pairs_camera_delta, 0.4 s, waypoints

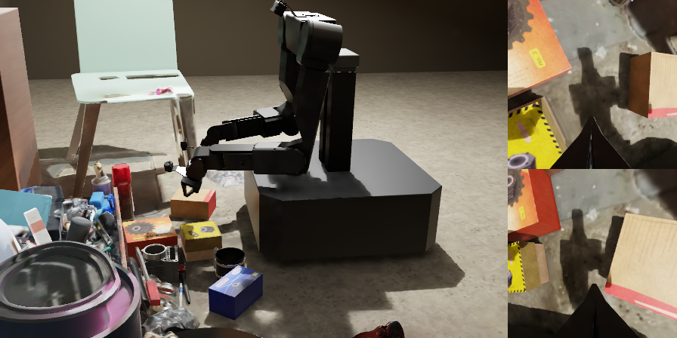R -211 25 2114, -37 93 1, -10 -5 99, 0. L -234 88 1963, -35 73 59, 13 -59 80, 0. Base. Camera 926, 0 -94 -34

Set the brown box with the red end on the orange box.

R: rotation rx=+0.1 ry=+0.0 rz=+0.0 | L: rotation rx=+0.0 ry=+0.0 rz=+0.1 | base forward=-7 left=-17 turn_left=-2.2
